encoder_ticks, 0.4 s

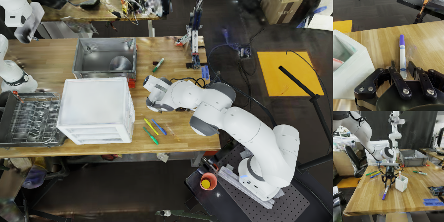R joints 28 59 -22 -84 -4 98 -31, 510 -14 10, -60 -50 -63, -64 77 0, 38. Camera 114 499 1229, 34 -28 -90, -62 -78 1
2364,2725,1796,1092,1998,3163,1698,38

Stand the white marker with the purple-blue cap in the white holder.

2352,2729,1807,1099,2005,3166,1710,0
